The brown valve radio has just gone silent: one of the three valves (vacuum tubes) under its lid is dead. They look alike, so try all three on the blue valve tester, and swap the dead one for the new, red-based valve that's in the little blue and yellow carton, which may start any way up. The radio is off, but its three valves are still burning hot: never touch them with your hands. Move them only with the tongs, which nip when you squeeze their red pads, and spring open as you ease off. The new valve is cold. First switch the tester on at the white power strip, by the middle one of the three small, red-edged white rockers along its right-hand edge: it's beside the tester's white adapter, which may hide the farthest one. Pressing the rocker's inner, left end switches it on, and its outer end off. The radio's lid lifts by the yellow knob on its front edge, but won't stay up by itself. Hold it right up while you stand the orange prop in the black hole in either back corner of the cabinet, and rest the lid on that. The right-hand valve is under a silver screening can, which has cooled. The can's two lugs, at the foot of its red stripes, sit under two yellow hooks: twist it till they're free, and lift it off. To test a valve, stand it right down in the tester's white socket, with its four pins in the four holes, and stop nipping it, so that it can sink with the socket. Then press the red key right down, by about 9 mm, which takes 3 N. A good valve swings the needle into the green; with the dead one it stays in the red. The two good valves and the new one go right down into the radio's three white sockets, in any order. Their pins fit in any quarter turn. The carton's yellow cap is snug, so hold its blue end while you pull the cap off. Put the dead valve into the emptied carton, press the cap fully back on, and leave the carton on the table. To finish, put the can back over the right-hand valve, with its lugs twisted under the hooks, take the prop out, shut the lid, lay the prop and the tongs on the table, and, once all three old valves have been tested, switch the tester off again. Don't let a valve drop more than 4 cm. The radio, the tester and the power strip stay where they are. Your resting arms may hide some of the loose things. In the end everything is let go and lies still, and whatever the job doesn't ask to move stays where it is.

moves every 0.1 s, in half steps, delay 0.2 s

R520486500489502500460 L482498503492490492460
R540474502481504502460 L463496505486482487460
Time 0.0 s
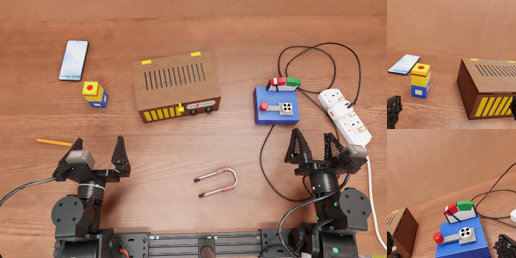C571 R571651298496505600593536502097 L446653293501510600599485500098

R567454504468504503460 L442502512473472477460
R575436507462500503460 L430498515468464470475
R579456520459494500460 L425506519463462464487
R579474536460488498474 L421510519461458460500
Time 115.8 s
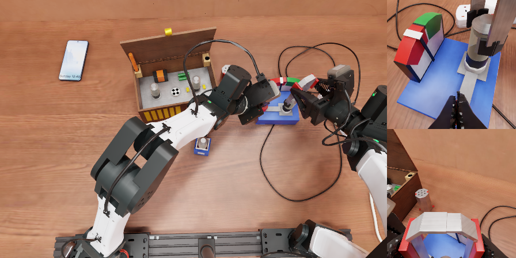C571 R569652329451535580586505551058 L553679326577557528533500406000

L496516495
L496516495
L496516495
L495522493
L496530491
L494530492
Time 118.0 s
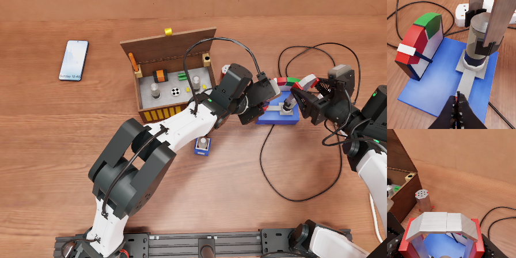C571 R569652329451535580586505551058 L552677325576559527534499406000

L450458476504500498500
R500500500500500500478 L473450492508500494500
R500500500500500500478 L491438504511502491500
R500500500500500500488 L500426515514502487500
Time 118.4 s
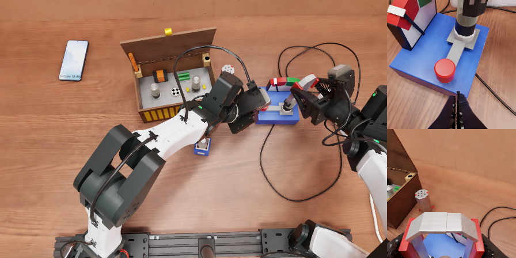C571 R569652329451535580586505551048 L544681318572565524535495407000

R500500500500500500493 L501424517516502487500
R500500500500500500494 L501424517516502487500
R500500500500500500494 L503424516514502487500
R500500500500500500504 L503432516512502488500
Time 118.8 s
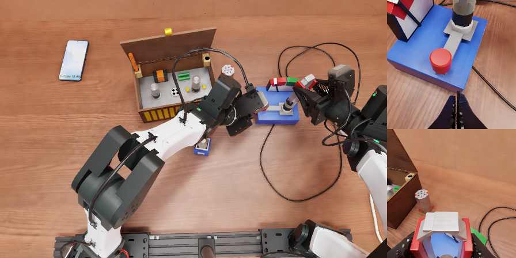C571 R569652329451535580586504551042 L544680318573564524535496407000

L505454511509502492500
L505474507507502495500
L506484504
L506488504
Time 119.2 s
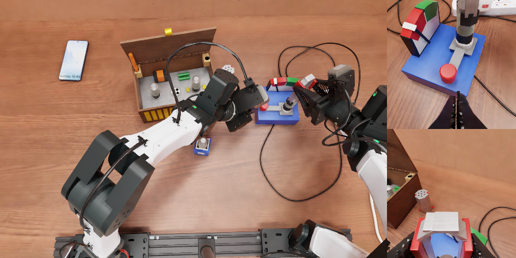C571 R569652329451535580586504551042 L544673319575560527535499406000

L504488505
L504490505
L503494503
hold
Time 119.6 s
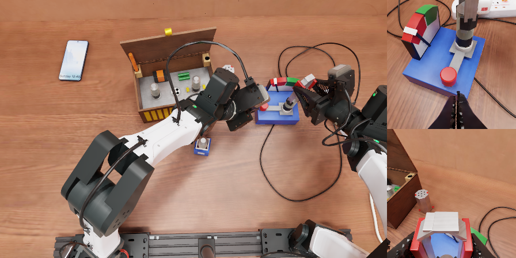C571 R569652329451535580586504551042 L544672319576559527534499406000

hold
hold
L468496503501492502500
L438492503501482502500
R498482494506500498500 L390494498500472504500
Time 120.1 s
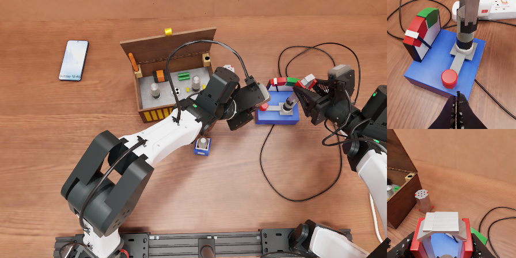C571 R569652329451535580586504551042 L544671320576559528534500406000

R496462491512500497500 L357506492496464506500
R498426494522500495500 L338516487491458508500
R499404498527500493500 L332518485489456509500
R497430512506500498500 L332518484489456509500
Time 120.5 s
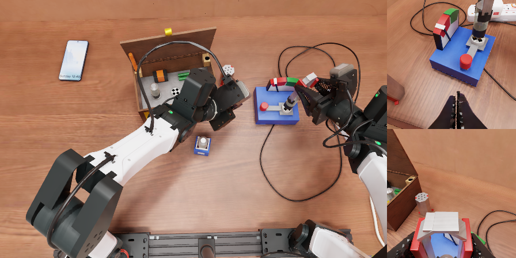C571 R568646328452531582586500550042 L525665319572557540548502412000

R492460523484500503500 L333520481486456508500
R462466523482498503500 L337520477485460506500
R433458520494494501500 L342520472486462504500
R391454521499492503500 L349520474486466504500
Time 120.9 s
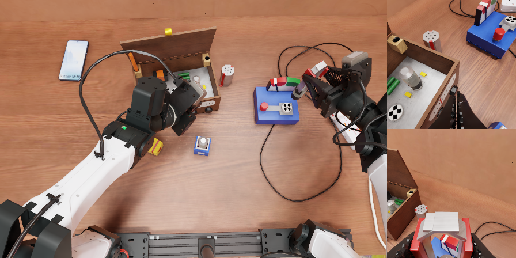C571 R568635330453532582587499550042 L497661318560558555567502425000

R367454520502496504500 L357520472486468504500
R350472526500496504500 L389524474488476503500
R352488531498500505500 L417528475490484502500
R355506537495502504500 L457536477487494501500
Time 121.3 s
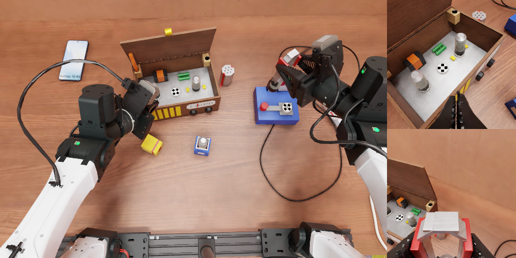C571 R544628332444530577581498559042 L472657317546559566582502442000

R354522539491504504500 L484540479487500501500
R353526538492502501500 L498540481487502501500
R352520536496502502500 L501540482487502499500
R351528534498502501500 L499540483487500499500
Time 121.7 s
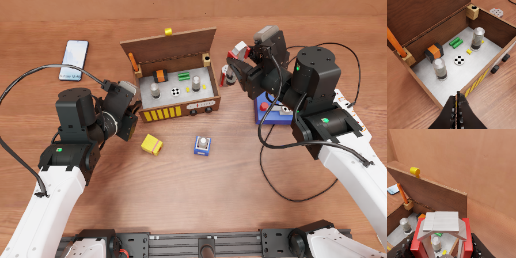C571 R516628335438530573576499565042 L467656316543559568583503445000

R349540533497502499500 L499540483487500499500
R369574539 L499534487489500500500
R387600547497504499500 L499524494492500501500
R446640545491506495500 L498516496
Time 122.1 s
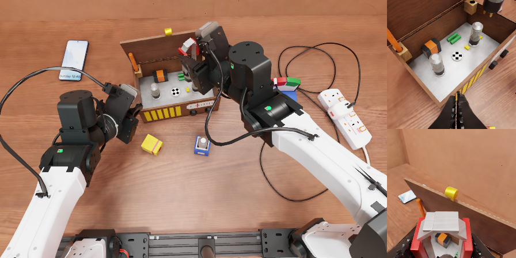C571 R490632339435528571573499568042 L467659314544561566583501444000

R491668541485506491500 L499510498
R510626522489504494500 L500506500
R516590506492504497500
R515558500495502498500
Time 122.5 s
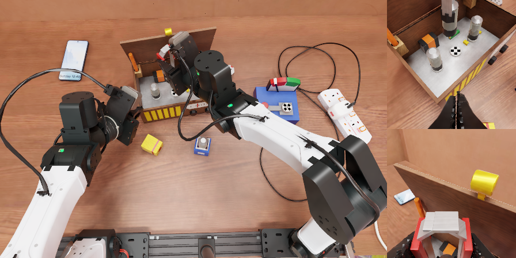C571 R482650346436529571574499567042 L467661314544563564583500444000

R510544498494502496500
R510550498491502493500
R510550498491502493500
R510550498491502493500
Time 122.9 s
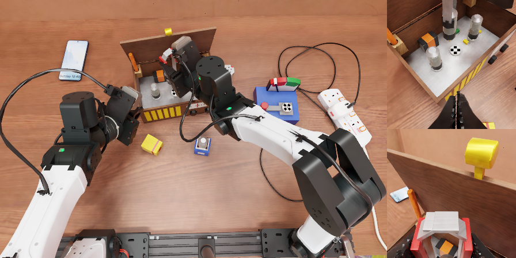C571 R483650346436526572574499567042 L467661314544563564583499444000

R508544499491502495500
R506532499494502496500
R502514499
hold
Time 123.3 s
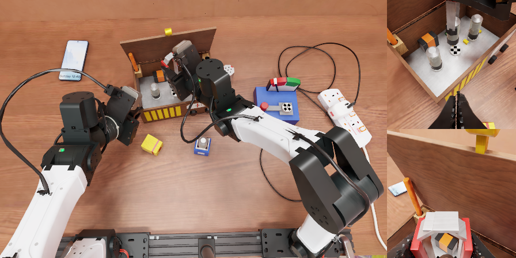C571 R484656346437531571574499567042 L467661314544563564583499444000

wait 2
R500506500498500501500
R500512500497500499500
R500518500495500498500
R502516499
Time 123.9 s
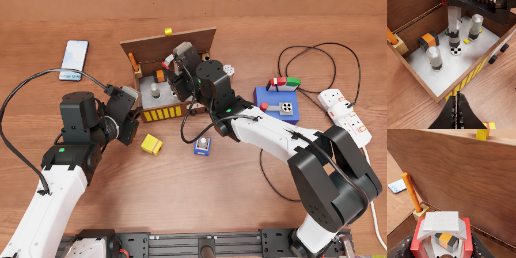C571 R484657346437531571575500567042 L467661314543563564583500444000

R502510499
R500504500
R500504500
R500504500
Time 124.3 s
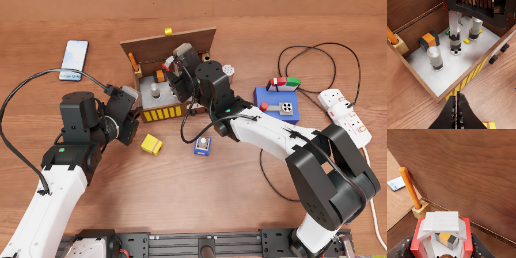C571 R484659346437533570575501566042 L467661314543563564583500445000

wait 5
R500508500
R500512500497500499500
R500514500
R500514500497500497500
R500514500
R500518500
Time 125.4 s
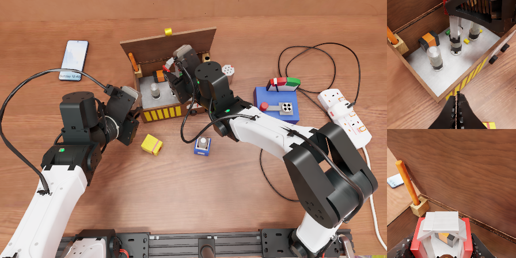C571 R484661346438534570575501566042 L467661314543563564583500445000

R500518500
R500518500
R499508498
R499508498
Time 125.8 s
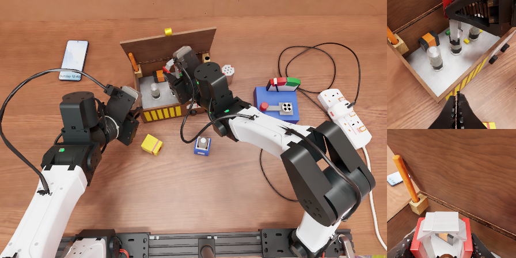C571 R484663346438535570575501566042 L467661314543563564583500445000

R499508498
R499508498
R499508498
R499508498
R499508498
R499508498
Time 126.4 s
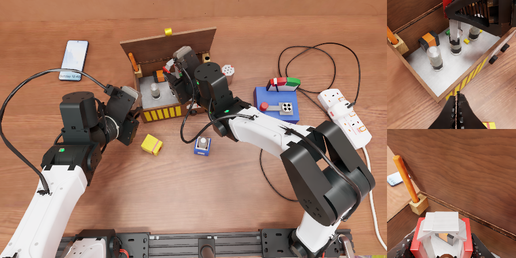C571 R484663346438535570575501566042 L467661314543563564583500445000

R499508498
R499506498
R499506498
R499506498
R499506498
R499506498
R499506498
R499506498
R499506498
R499506498
R499506498
R499506498497500499515 L467490499504500498500
R502504499497500499515 L433482496506500499500
R496462506506500504508 L419490485504502498500
R487398516519500514500 L430492478504510498500
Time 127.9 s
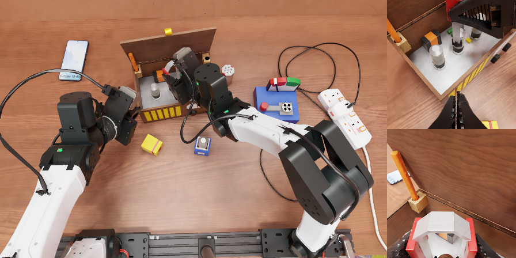C571 R485668345439539568575502566057 L461662313541565565585499448000

R487362516522500515500 L464486487508514499500
R489332516524500516500 L492478501513514499500
R485308500524500516500 L508472508513512499500
R481294486527500517500 L506476508510508498500
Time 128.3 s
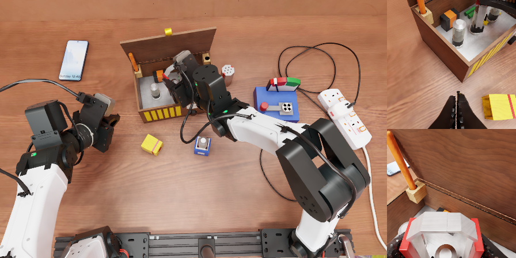C571 R485667345439541568575502566057 L451664310541566563585497447000

R461352471524500516500 L503476507508506499500
R438416457519502514500 L501476508508504499500
R420450465520504515500 L500480509506502499500
R420462480521506519500 L500486504
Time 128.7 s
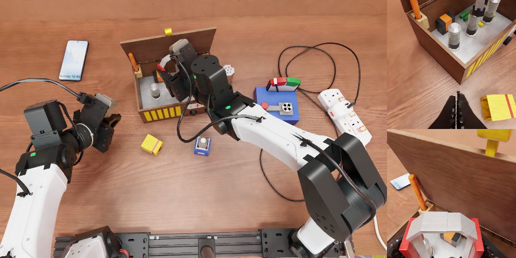C571 R480652341437535569574500567057 L452663310543564563583498445000

R457500512513508514500 L499492503
R492526532503508507500 L500496500
R505502531502508506500
R508474523504506509500
